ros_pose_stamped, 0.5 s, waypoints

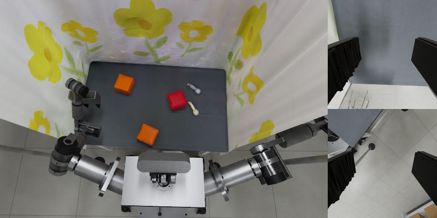R 287 -515 387, -1 1 -100, 67 -74 -1, 72. L 350 435 150, -1 -1 -100, 0 -100 1, 61. Camera -27 -3 1301, 30 1 -95, 3 -100 0
right_pose: {position: {x: 0.2873, y: -0.5153, z: 0.3874}, orientation: {x: -0.933, y: -0.361, z: 0.000, w: 0.007}}
right_gripper: {position: 0.0718}
left_pose: {position: {x: 0.3502, y: 0.4346, z: 0.1502}, orientation: {x: 1.000, y: -0.001, z: -0.007, w: 0.003}}
left_gripper: {position: 0.0607}

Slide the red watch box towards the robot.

left_pose: {position: {x: 0.3646, y: 0.4047, z: 0.1501}, orientation: {x: 1.000, y: -0.001, z: -0.007, w: 0.003}}
left_gripper: {position: 0.0588}
